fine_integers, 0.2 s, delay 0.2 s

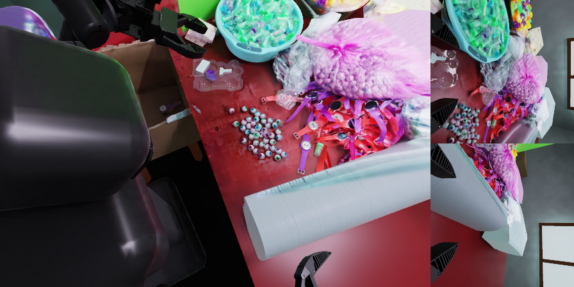R 367 -327 217, 93 27 -26, 27 -96 -2, 94. L 367 321 194, 81 -37 -46, -42 -91 -1, 75. Camera 153 -173 751, 16 33 -93, 90 -44 0
36740,-32669,21734,-23367,-3103,-17927,9440,36702,32065,19381,24454,-5510,14982,7508

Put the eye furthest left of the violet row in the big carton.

36740,-32669,21734,-23367,-3103,-17927,9440,37061,29763,17288,25200,-9965,10071,3375
